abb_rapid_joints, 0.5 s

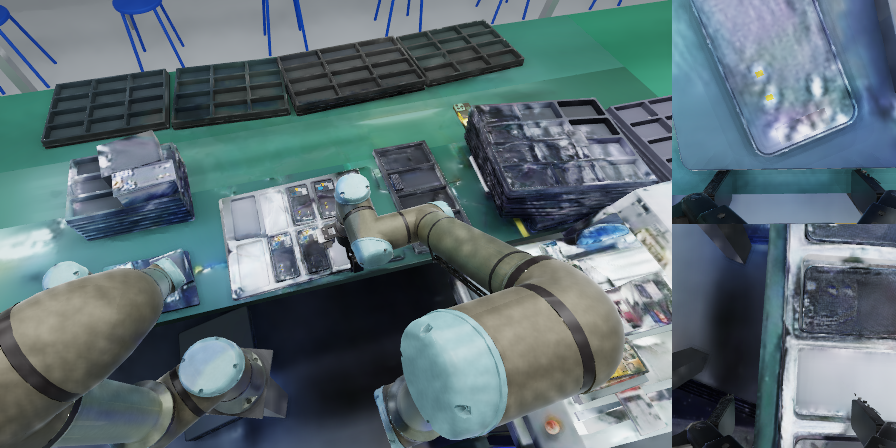R joints 111 -88 128 -130 -90 89, 339 2 75, 0 0 -100, 93 38 0, 87. L joints 134 -91 148 -147 -90 206, 125 579 4, 0 0 -100, 31 -95 0, 88. Camera -115 10 976, 53 3 -85, 7 -100 0
T_ROB_R: MoveAbsJ [111.0,-87.5,127.5,-129.8,-90.4,89.5], vmax, fine, tool0;
T_ROB_R: g_MoveTo 86.9;
T_ROB_L: MoveAbsJ [134.0,-91.4,147.8,-146.6,-89.8,206.5], vmax, fine, tool0;
T_ROB_L: g_MoveTo 87.6;

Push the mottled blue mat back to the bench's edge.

T_ROB_R: g_MoveTo 87.2;
T_ROB_L: MoveAbsJ [134.7,-98.1,146.6,-138.7,-89.8,207.2], vmax, fine, tool0;
